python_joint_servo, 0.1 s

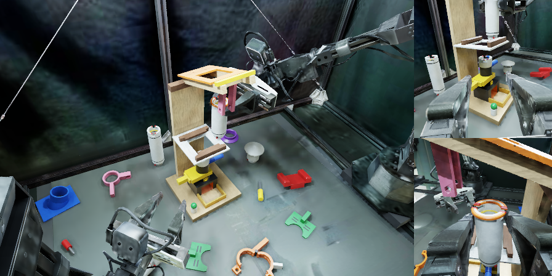R joints -57 12 24 -81 -77 52, 230 -58 258, -31 95 -1, 95 31 1, 36. L joints -10 22 60 -53 -96 7, 111 108 150, 67 -72 17, -73 -68 0, 45. Camera -225 189 633, 67 -32 -67, -42 -91 1
right.servo_j([-0.994, 0.205, 0.420, -1.408, -1.349, 0.914])
right.gripper.move(0.036)
left.servo_j([-0.182, 0.380, 1.054, -0.923, -1.668, 0.127])
left.gripper.move(0.045)

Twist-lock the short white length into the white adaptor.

right.servo_j([-0.969, 0.221, 0.385, -1.383, -1.324, 0.926])
right.gripper.move(0.000)
